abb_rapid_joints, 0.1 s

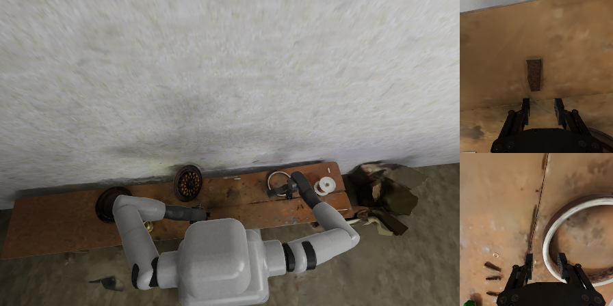R joints 15 56 -45 -84 -31 6 62, 311 -382 53, 0 0 -100, 98 22 0, 35. L joints -65 30 128 -104 50 4 -53, 240 119 48, 15 -2 -99, 16 99 0, 34. Camera 43 -36 1393, 39 -3 -92, -10 -100 -1
T_ROB_R: MoveAbsJ [14.7,56.0,-44.7,-83.6,-31.0,6.1,62.2], vmax, fine, tool0;
T_ROB_R: g_MoveTo 34.5;
T_ROB_L: MoveAbsJ [-64.9,30.3,128.4,-104.2,50.3,3.7,-52.8], vmax, fine, tool0;
T_ROB_L: g_MoveTo 34.0;

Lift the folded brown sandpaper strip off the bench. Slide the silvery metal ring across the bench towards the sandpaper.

T_ROB_R: MoveAbsJ [14.7,55.8,-44.8,-83.3,-31.2,6.0,62.1], vmax, fine, tool0;
T_ROB_R: g_MoveTo 34.4;
T_ROB_L: MoveAbsJ [-64.6,30.0,128.3,-103.7,50.2,3.7,-52.8], vmax, fine, tool0;
T_ROB_L: g_MoveTo 33.4;
